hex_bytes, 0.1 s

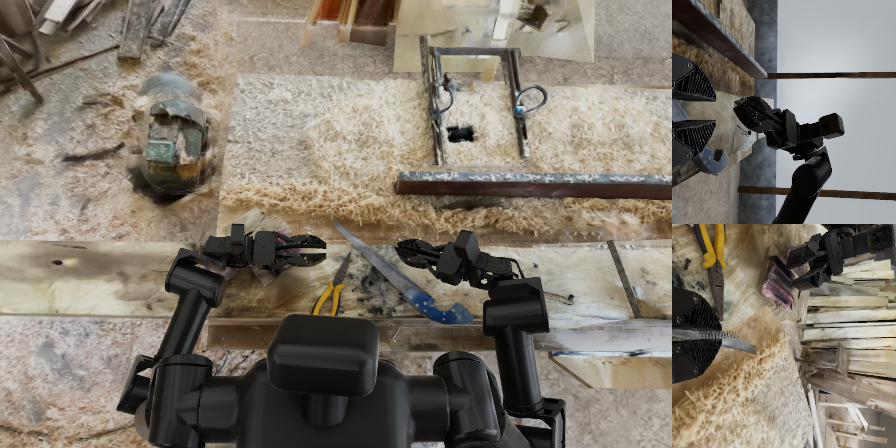R 175 1145 342, -81 45 39, 47 8 88, 7. L -16 1129 333, 100 0 0, 0 -1 -100, 17. Camera 1263, 2 94 33, 100 -2 0

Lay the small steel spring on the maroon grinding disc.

8767878E58ED8FB786FFF800806816800800800DAC
